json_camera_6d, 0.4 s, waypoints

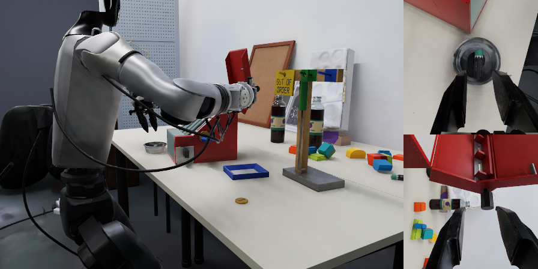R 136 -114 881, 38 -16 91, 2 -98 -18, 36. L -170 -20 1071, 35 91 -24, -75 12 -66, 27. Camera 259, -1 -98 -19
{"right": {"position": [0.136, -0.114, 0.881], "rotation": [-0.924, -0.087, 0.373, 0.020, -0.984, -0.179], "gripper": 0.036}, "left": {"position": [-0.170, -0.020, 1.071], "rotation": [0.567, -0.405, -0.717, -0.745, 0.117, -0.656], "gripper": 0.027}}

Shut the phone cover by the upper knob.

{"right": {"position": [0.154, -0.129, 0.905], "rotation": [-0.915, -0.092, 0.394, 0.018, -0.982, -0.188], "gripper": 0.036}, "left": {"position": [-0.170, -0.020, 1.071], "rotation": [0.568, -0.405, -0.717, -0.745, 0.117, -0.656], "gripper": 0.028}}
